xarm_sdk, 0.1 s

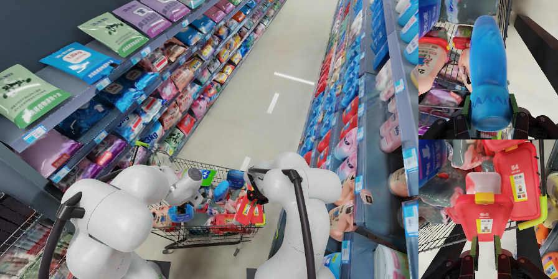R 424 -239 941, -17 26 -95, -27 -94 -20, 24. L 326 183 1055, -7 29 -95, -97 -23 0, 54. Camera -77 6 2151, 63 3 -78, 7 -100 2
right.set_servo_cartesian([423.8, -238.8, 941.2, -167.9, 13.3, -13.5])
right.set_gripper_position(235)
left.set_servo_cartesian([325.7, 182.8, 1054.6, 179.9, 17.5, -76.7])
left.set_gripper_position(520)

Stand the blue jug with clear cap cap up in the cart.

right.set_servo_cartesian([423.9, -238.8, 941.2, -167.9, 13.3, -13.5])
right.set_gripper_position(232)
left.set_servo_cartesian([336.3, 171.9, 1065.7, 183.7, 13.6, -80.5])
left.set_gripper_position(136)
